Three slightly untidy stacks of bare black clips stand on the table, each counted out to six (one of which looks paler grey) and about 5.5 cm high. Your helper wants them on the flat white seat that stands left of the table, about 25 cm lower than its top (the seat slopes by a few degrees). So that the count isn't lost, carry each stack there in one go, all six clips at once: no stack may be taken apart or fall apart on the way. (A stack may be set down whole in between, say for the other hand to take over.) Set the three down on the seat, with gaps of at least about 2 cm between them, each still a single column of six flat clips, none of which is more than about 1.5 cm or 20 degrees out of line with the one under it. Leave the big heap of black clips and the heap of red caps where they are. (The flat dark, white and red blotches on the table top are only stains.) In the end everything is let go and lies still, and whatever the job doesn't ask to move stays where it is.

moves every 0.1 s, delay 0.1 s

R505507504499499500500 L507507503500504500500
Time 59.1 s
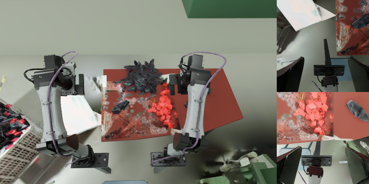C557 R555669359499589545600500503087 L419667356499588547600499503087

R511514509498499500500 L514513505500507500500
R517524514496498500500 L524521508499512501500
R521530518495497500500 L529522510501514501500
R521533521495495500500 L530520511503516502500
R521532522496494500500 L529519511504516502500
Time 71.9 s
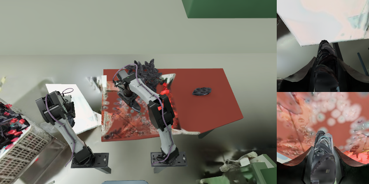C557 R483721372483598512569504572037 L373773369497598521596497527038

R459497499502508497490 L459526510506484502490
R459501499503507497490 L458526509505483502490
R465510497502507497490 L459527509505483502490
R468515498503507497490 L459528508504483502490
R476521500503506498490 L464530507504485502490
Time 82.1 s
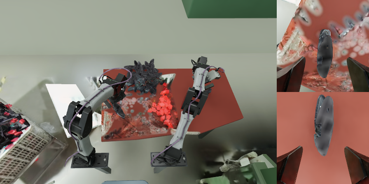C557 R612723405557582506513499401084 L462720372474592530575500566083

R516489500502507497500
R512489499502505498500
R508490497501504498500
R507489498502503498500
R508489499502503497500
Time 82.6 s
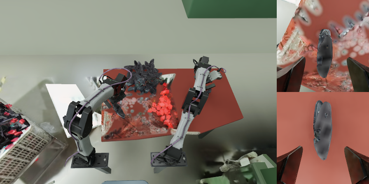C557 R614723405557582504509499400084 L462720372474592530575500566083

R508488500502503497500
R507489500502503498500
R506492500502502498500
R503499498
R500502498
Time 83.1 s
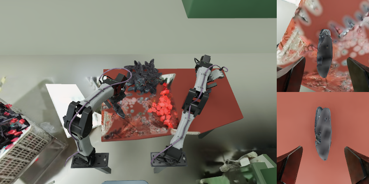C557 R616719406559580505507501400084 L462720372474592530575500566083

R498503499
R498503499
R498502499
hold
R499498501
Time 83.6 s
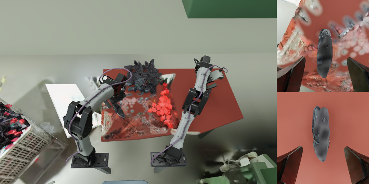C557 R616721405559581503506499400084 L462720372474592530575500566083

R499498501
R499498501
R499497501
R499496501
R500496501
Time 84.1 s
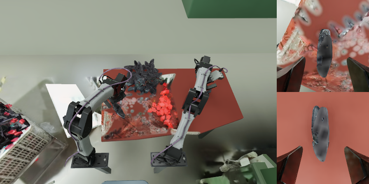C557 R616721405559581503506499400084 L462720372474592530575500566083

R500497501
R500507504500499504500 L500509500498501498500
R499518507500498509500 L500517500496503496500
R498532507500498513500 L501529499493503494500
R498546503498498516500 L501538498491503493500
R496545499496498515500 L499536498491501494500
R495540500497498514500 L500540499490501494500
R494532503499497512500 L501541498490501494500
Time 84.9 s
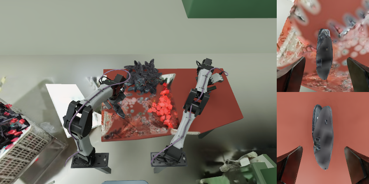C557 R617731406549587503506500400084 L463725372480594527576498564083

R495525504500497511500 L500542497489501494500
R496521503500498509500 L499537496490501495500
R497520503500498507500 L499533496492501496500
R497519501499498506500 L499531495492501496500
R497519501499498505500 L499531495492501497500
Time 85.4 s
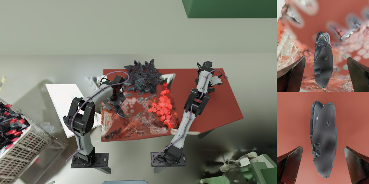C557 R616735406544590504506501400084 L463732372484596522577498564083

R497520501499498505500 L498531495492501497500
R497520500499498505500 L498531494493500498500
R497520499498498505500 L497530494493500498500
R498518500499498504500 L497528494494500499500
R499516502499498504500 L497526494494500499500
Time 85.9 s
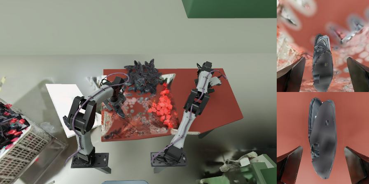C557 R616737406543590503507500400084 L464736373486597521577497564083

R499516502499498504500 L497524494494500499500
R499513502500499503500 L497522494494500499500
R500506502 L497522493493500499500
R501498504 L496522493493500499500
R500498502 L496522493493500499500
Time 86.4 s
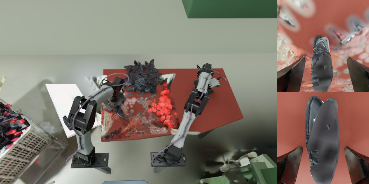C557 R615741406540592503508500400084 L464738373486597519577498564083

R500498501 L496518493494500500500
L499510496497500499500
L501502499
hold
hold
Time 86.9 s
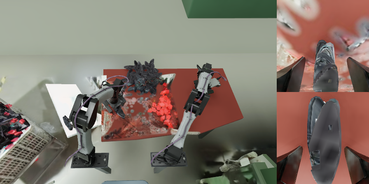C557 R615741406540592503508500400084 L463741371487598516577500564083

hold
hold
R500498500500500500489 L499500500500500501489
R500498500500500500489 L499500500500500501489
R500498500500500500460 L499500500500500501460
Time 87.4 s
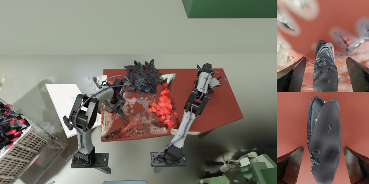C557 R615741406540592503508500400074 L463741371487598516577500564072

R500498500500500500460 L499500500500500501460
R500498500500500500460 L499500500500500501460
R500498500500500500462 L499500500500500501462
R500498500500500500464 L499500500500500501463
R500498501500500500464 L499500500500500500463
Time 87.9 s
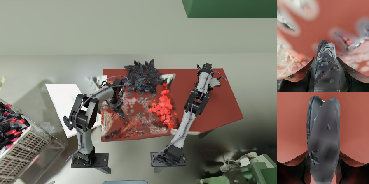C557 R615741406540592503508500400037 L463741371487598516577500564038

R500498501500500499464
R498489497 L499489500
R495483491 L498479500
R492470486 L489469501
R489457483 L481459503
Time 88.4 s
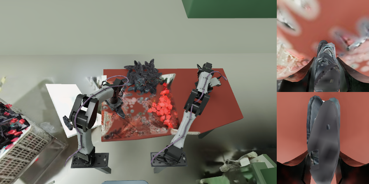C557 R615739405539592502508499400037 L461740371486598513577502564038

R483447480 L470460508
R478439480 L464463509504502499490
R471442479502494499490 L461470508505503499490
R463450481502488499490 L461476508504505499490
R456463482502482499490 L462480507504505498490
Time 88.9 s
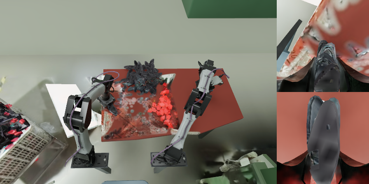C557 R608725398539592502511497401037 L446735374485598513575503566038

R454471488503478499490 L463482507504506498490
R454478494505476498490 L463482508505506498490
R456481497507476498490 L464482510506506498490
R456483498507476498490 L464483512507506497490
R456483498508477498490 L464484514508506497490
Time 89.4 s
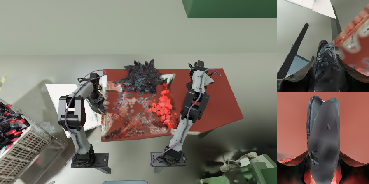C557 R588722391535593510540495409037 L427735374485598511576504565038

R456484499508477498490 L464487516508506498490
R455485497507477499490 L464491518508506498490
R455485497507477499490 L465497519508506499490
R455486496507478500490 L464503520508506499490
R455487494507478500490 L466511520507506499490
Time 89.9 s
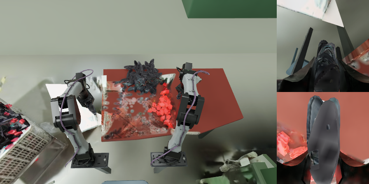C557 R571721387530593520564496423037 L410736375485598513577503563038

R454488494507478500490 L467516520507506499490
R454488494507478500490 L469520520507506499490
R453488494507478500490 L471522520507506499490
R453489493506478500490 L473525519507505499490
R454489492506478501490 L475528518507505499490
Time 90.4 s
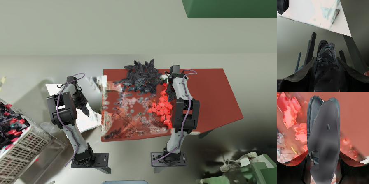C557 R553720384523593528582497443037 L398748377487598514579502561038

R454490491506478501490 L476529518508505499490
R454491490506478501490 L476530517508504500490
R453491490506478501490 L476532515507504500490
R453491491506478502490 L476533514506504500490
R454491491506478502490 L477534513506504499490
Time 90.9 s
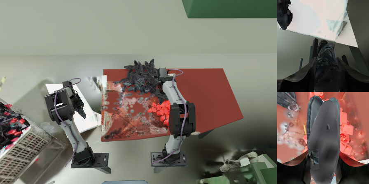C557 R537720380515593533594497466037 L389761378487598516580501560038

R454491490505478502490 L476533514506504499490
R453491489505478503490 L473530518508504500490
R453491489505478503490 L471528522509504501490
R453491488505478503490 L470527523509504501490
R454492488505478503490 L470527523509504501490
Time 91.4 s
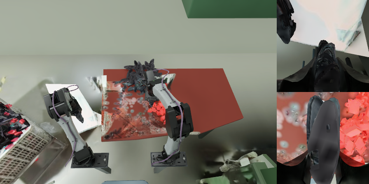C557 R519720376505593536600497493037 L381777376489598515581500559038

R453492488505479503490 L472529521508504501490
R453492488505479504490 L473531520508504501490
R452492489505479504490 L477532519507504501490
R452492491504478504490 L480532520507504501490
R450492492504478504490 L485531520507503501490
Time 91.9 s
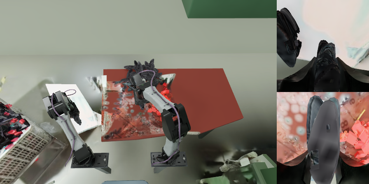C557 R501719370494593536597498522037 L372793378489598517582499557038

R448493494504478504490 L488531520507503501490
R448496493503478504490 L491525519507502501490
R448499492502477503490 L493519519507502501490
R449502492502476504490 L493513518507501501490
R449505492502474504490 L493509519507501501490
